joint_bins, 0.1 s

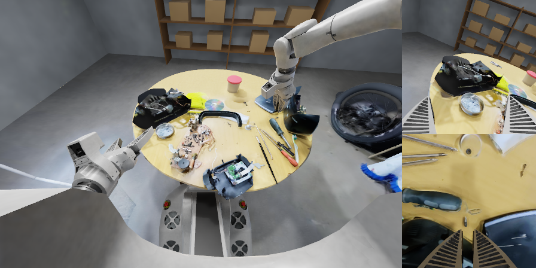R joints 39 -32 -144 -72 18 -11 58, 480 -381 67, 12 -31 -94, 93 36 0, 16. L joints 142 -17 -9 -168 -18 32 -10, 214 252 175, 93 -1 -38, 12 -94 33, 119. Base. Head 0 50. Camera -114 23 572, 65 0 -76, 0 -100 0

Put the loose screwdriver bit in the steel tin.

125 128 128 129 128 128 126 35 128 128 128 128 128 128 128 253 128 128 128 128 128
